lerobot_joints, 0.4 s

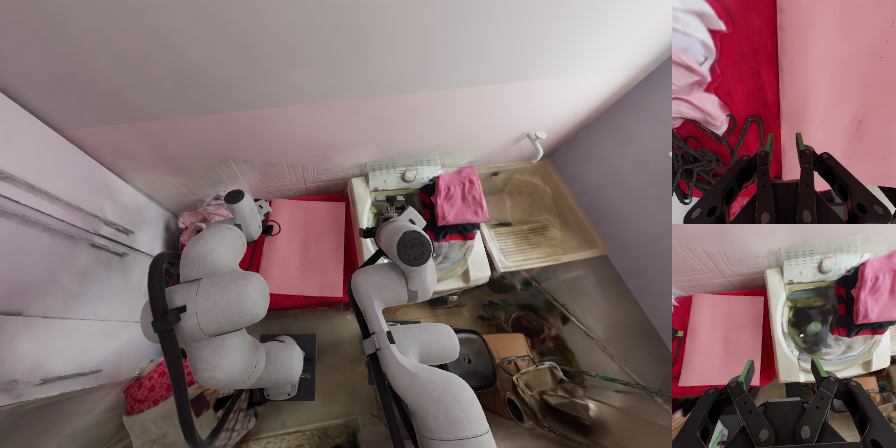R joints 4 -63 10 -161 5 127 10, 353 -191 390, 49 -5 -87, -9 -100 1, 91. L joints 2 10 11 -135 -2 145 18, 506 287 103, 0 1 -100, -14 -99 -1, 40. Camera 61 -8 1119, 41 -5 -91, -11 -99 0
{"right_j1.pos": 3.8, "right_j2.pos": -63.3, "right_j3.pos": 10.4, "right_j4.pos": -160.9, "right_j5.pos": 5.3, "right_j6.pos": 127.1, "right_j7.pos": 9.8, "right_grip.pos": 100, "left_j1.pos": 1.7, "left_j2.pos": 9.7, "left_j3.pos": 10.7, "left_j4.pos": -135.3, "left_j5.pos": -2.3, "left_j6.pos": 144.7, "left_j7.pos": 18.2, "left_grip.pos": 44}

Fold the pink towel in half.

{"right_j1.pos": 3.8, "right_j2.pos": -63.3, "right_j3.pos": 10.4, "right_j4.pos": -160.9, "right_j5.pos": 5.3, "right_j6.pos": 127.1, "right_j7.pos": 9.8, "right_grip.pos": 100, "left_j1.pos": 1.9, "left_j2.pos": 13.0, "left_j3.pos": 10.1, "left_j4.pos": -134.3, "left_j5.pos": -4.5, "left_j6.pos": 147.4, "left_j7.pos": 20.2, "left_grip.pos": 44}
